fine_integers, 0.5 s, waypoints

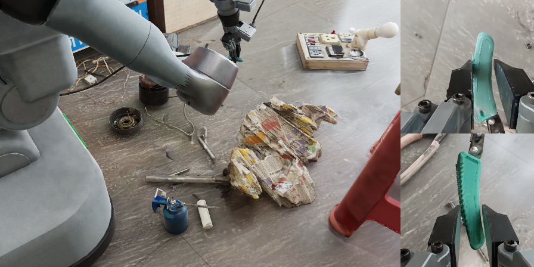R 493 62 138, 67 28 -69, 58 -78 25, 18. L 633 36 170, 18 -8 -98, -92 -37 -14, 18. Camera -138 -844 1008, 40 57 -72, 81 -58 -1
49282,6233,13755,-26779,-10390,-12278,1822,63280,3604,16996,-25568,17393,-2962,1778

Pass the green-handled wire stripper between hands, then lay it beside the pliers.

49203,6275,13768,-26797,-10367,-12240,4028,63390,3577,17049,-25566,17386,-2971,0
